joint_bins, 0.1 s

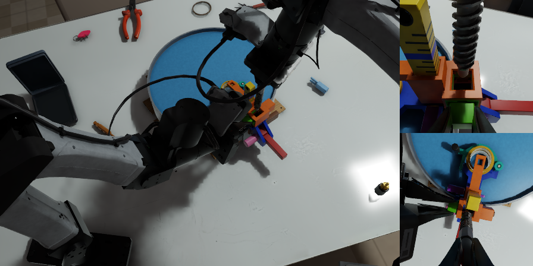R joints 40 109 112 -79 -7 -18, 296 -23 222, 11 24 -97, 86 -52 -3, 9. L joints -49 89 27 36 -3 -3, 270 5 104, 63 -64 -43, -70 -71 3, 18. Camera -88 -1 737, 46 12 -88, 13 -99 -7

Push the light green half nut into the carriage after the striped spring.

129 128 127 128 130 129 0 128 128 128 128 128 128 11
